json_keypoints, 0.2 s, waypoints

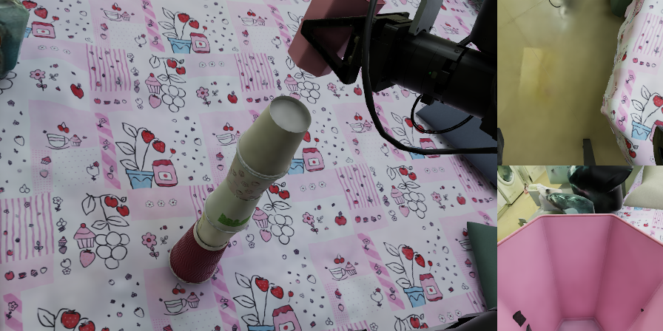R 330 -206 513, 89 28 -37, 18 -94 -28, 66. L 269 277 322, 46 1 -89, 3 -100 0, 98. Camera 76 199 846, 32 -53 -79, -50 -80 33
{"right": {"points": [223.5, -239.4, 557.7, 322.5, -165.9, 525.6, 337.6, -246.5, 501.4]}, "left": {"points": [213.3, 276.2, 428.1, 270.7, 218.3, 322.0, 267.2, 336.4, 321.5]}}

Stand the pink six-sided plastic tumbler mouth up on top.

{"right": {"points": [213.4, -229.0, 551.8, 300.9, -143.0, 518.6, 331.9, -220.3, 506.4]}, "left": {"points": [213.3, 276.2, 428.2, 270.6, 218.3, 322.1, 267.3, 336.4, 321.7]}}
